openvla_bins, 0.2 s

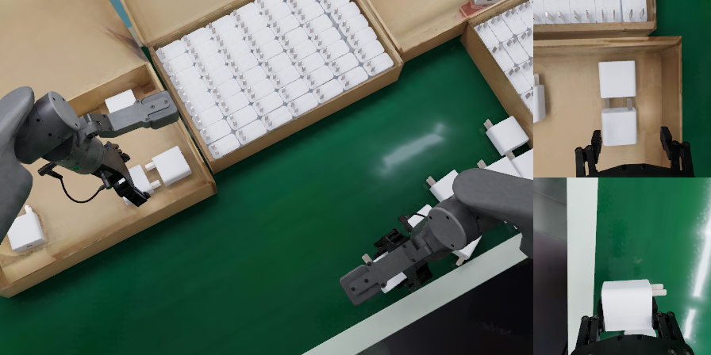R 195 138 1022, -19 38 90, -58 -79 21, 49. L -216 -1 1063, 27 23 94, 49 81 -33, 70. Camera 1097, 0 -30 -96

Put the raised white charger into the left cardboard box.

111 112 115 125 91 145 17 139 125 106 114 160 104 255
